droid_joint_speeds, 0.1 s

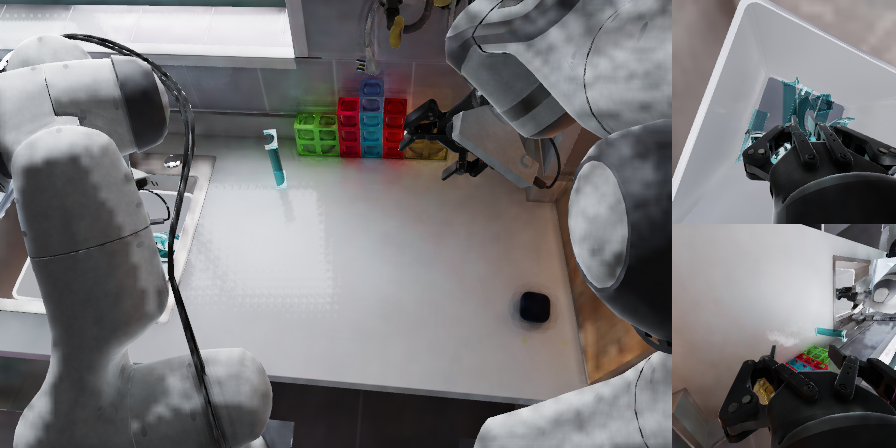R joints 9 -2 -1 -139 48 131 -17, 470 -52 401, 0 57 -82, 18 81 56, 88. L joints 20 46 15 -115 3 142 8, 385 557 115, -38 5 -93, -29 94 17, 25. Camera -106 -12 1117, 53 11 -84, 10 -99 -6

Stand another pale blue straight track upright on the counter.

[0.00, 0.00, 0.00, 0.00, 0.00, 0.00, 0.00, 0.00, 0.00, 0.00, 0.00, 0.00, 0.00, 0.00, 0.00, 0.70]
